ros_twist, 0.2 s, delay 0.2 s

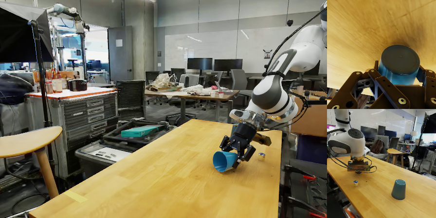R 420 41 27, 31 52 -80, -86 52 1, 67. Camera 249 816 400, 50 -84 -21, -86 -51 0

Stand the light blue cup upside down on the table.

twist: {linear: {x: 0.000, y: -0.003, z: 0.035}, angular: {x: -0.01, y: 0.01, z: 0.00}}
gripper: {position: 0.027}
